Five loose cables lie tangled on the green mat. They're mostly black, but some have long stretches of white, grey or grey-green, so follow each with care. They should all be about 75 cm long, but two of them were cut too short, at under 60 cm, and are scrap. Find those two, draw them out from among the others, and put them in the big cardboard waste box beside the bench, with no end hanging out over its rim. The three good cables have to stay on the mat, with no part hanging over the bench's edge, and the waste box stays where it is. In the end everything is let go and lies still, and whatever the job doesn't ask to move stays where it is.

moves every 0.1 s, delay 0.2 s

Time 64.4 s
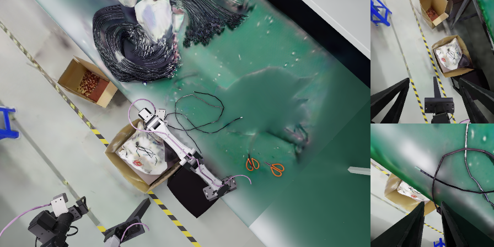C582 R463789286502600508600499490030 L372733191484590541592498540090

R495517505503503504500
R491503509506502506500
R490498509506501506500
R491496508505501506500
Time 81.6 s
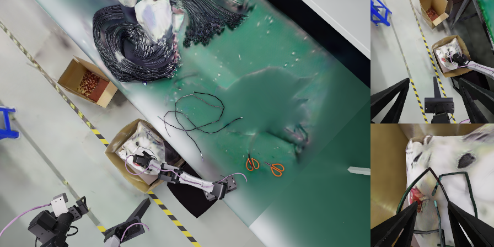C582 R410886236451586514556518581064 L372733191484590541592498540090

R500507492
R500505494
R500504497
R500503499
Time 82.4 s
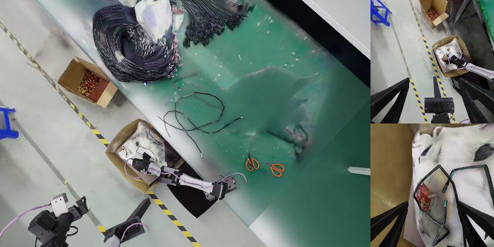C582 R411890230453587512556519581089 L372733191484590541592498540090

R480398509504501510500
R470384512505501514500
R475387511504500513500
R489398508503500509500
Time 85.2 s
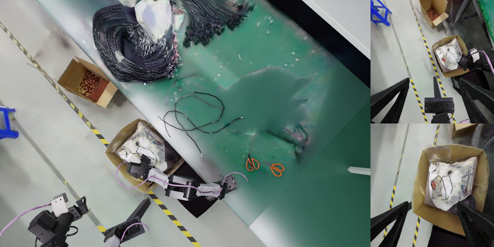C582 R421815228451587513556519581089 L372733191484590541592498540090

hold
hold
hold
hold
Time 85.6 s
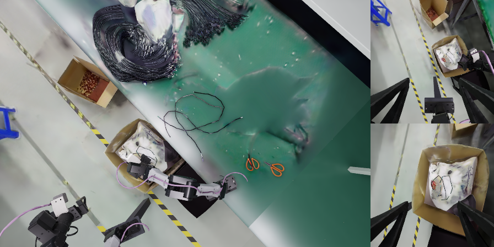C582 R421815228451587513556519581089 L372733191484590541592498540090

hold
hold
hold
hold
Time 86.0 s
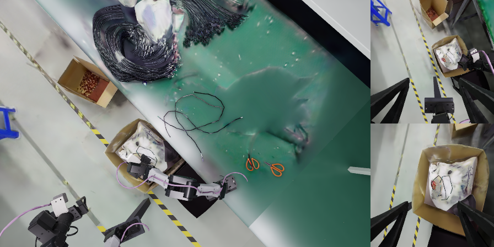C582 R421815228451587513556519581089 L372733191484590541592498540090

done
